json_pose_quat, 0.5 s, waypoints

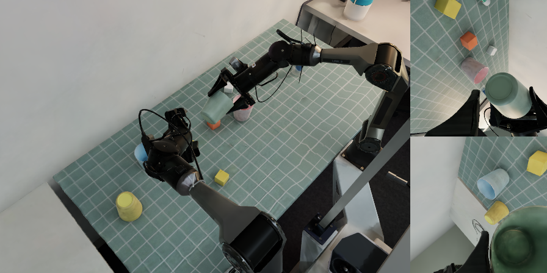R 378 -6 221, 29 75 -59, -65 -29 -70, 73. L 356 147 258, 43 -69 -59, 67 -20 72, 85. Camera -30 456 985, 39 -38 -84, -69 -72 0
{"right": {"position": [0.378, -0.006, 0.221], "rotation": [0.453, -0.802, 0.388, 0.036], "gripper": 0.073}, "left": {"position": [0.356, 0.147, 0.258], "rotation": [0.454, 0.774, 0.442, 0.016], "gripper": 0.085}}

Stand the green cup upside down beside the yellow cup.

{"right": {"position": [0.390, -0.006, 0.241], "rotation": [0.510, -0.747, 0.420, 0.072], "gripper": 0.066}, "left": {"position": [0.357, 0.112, 0.274], "rotation": [0.508, 0.721, 0.471, -0.027], "gripper": 0.086}}
